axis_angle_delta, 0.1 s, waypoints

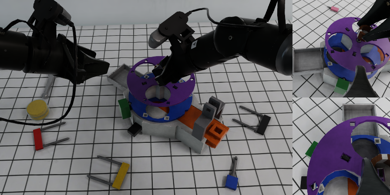R 444 18 163, 44 54 -71, 76 -65 -2, 32. L 380 144 249, 43 -72 -55, -79 -60 16, 43. Camera 17 48 581, 64 1 -77, -1 -100 -2

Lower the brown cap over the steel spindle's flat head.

right position: 0.6 -0.1 0.1; rotation: 0.09 -0.90 -0.42 1.4; gripper: 0.0
left position: 0.0 0.1 0.0; rotation: 0.58 -0.06 0.81 0.3; gripper: 4.3
